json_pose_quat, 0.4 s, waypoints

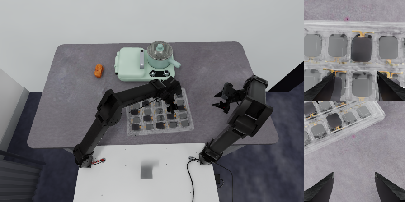R 282 -381 123, 24 55 -80, 92 -39 1, 55. L 300 -165 59, 7 -47 -88, -99 -12 -1, 56. Camera -145 -11 916, 48 -3 -88, -3 -100 2
{"right": {"position": [0.282, -0.381, 0.123], "rotation": [0.170, -0.788, -0.527, -0.269], "gripper": 0.055}, "left": {"position": [0.300, -0.165, 0.059], "rotation": [0.157, 0.725, -0.644, 0.187], "gripper": 0.056}}

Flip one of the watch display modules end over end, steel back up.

{"right": {"position": [0.278, -0.378, 0.125], "rotation": [0.179, -0.788, -0.524, -0.268], "gripper": 0.056}, "left": {"position": [0.298, -0.175, 0.049], "rotation": [0.159, 0.722, -0.651, 0.174]}}
